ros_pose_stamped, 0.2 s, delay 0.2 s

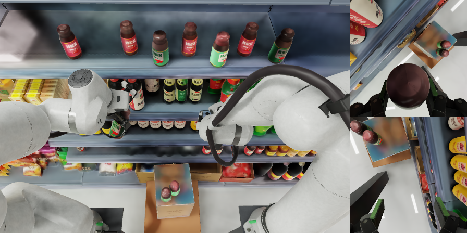R 374 -182 13, 4 11 -99, 98 -22 1, 81. L 376 220 178, 17 -14 -98, -70 -72 -2, 58. Camera -119 24 1025, 52 -2 -85, -1 -100 2
right_pose: {position: {x: 0.3738, y: -0.1823, z: 0.0132}, orientation: {x: -0.779, y: -0.624, z: -0.050, w: 0.032}}
right_gripper: {position: 0.0806}
left_pose: {position: {x: 0.3760, y: 0.2198, z: 0.1780}, orientation: {x: 0.921, y: -0.374, z: 0.106, w: 0.033}}
left_gripper: {position: 0.0583}

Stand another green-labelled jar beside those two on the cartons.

right_pose: {position: {x: 0.3757, y: -0.1861, z: 0.0702}, orientation: {x: -0.838, y: -0.542, z: -0.058, w: 0.036}}
right_gripper: {position: 0.0804}
left_pose: {position: {x: 0.3804, y: 0.2037, z: 0.1192}, orientation: {x: 0.882, y: -0.463, z: 0.075, w: 0.035}}
left_gripper: {position: 0.0400}
